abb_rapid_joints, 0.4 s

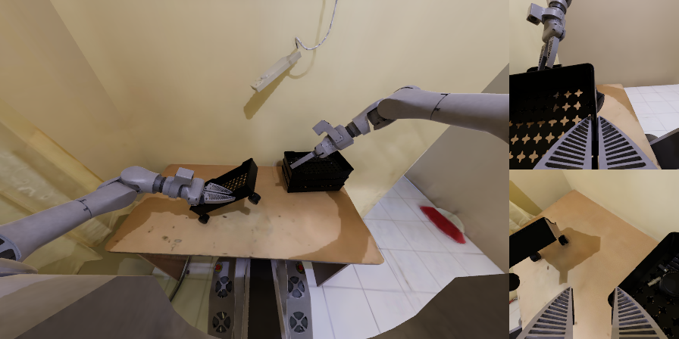R joints 17 -65 -95 -88 70 -45 48, 419 -169 234, 13 65 -75, 76 -56 -35, 57. L joints 62 67 31 -90 -46 -21 -71, 250 116 207, 1 -95 -30, -100 1 -8, 6. Base. Camera -108 24 670, 75 0 -67, 0 -100 0
T_ROB_R: MoveAbsJ [16.7,-65.0,-95.4,-87.8,69.9,-44.5,47.5], vmax, fine, tool0;
T_ROB_R: g_MoveTo 56.8;
T_ROB_L: MoveAbsJ [62.1,67.1,31.5,-89.5,-46.0,-21.0,-70.6], vmax, fine, tool0;
T_ROB_L: g_MoveTo 5.7;
Set_base [0.0,0.0,0.0];

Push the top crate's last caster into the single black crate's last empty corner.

T_ROB_R: MoveAbsJ [14.6,-60.3,-93.8,-76.6,54.9,-31.8,51.2], vmax, fine, tool0;
T_ROB_R: g_MoveTo 58.1;
T_ROB_L: g_MoveTo 0.0;
Set_base [-0.1,0.0,0.0];
